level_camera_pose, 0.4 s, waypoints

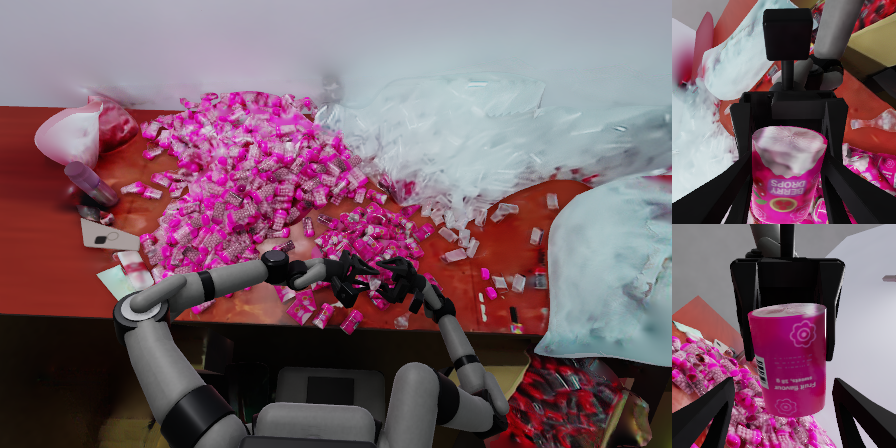R 96 892 294, -93 -35 11, 34 -72 61, 64. L 84 866 275, 92 40 -5, -35 72 -60, 42. Camera 1138, -1 90 44, 100 1 0
R524723324407465511534428561064 L521717319592540495465572440042

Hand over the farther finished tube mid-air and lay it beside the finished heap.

R522722324407465511534428561064 L521717319592540495465572440031
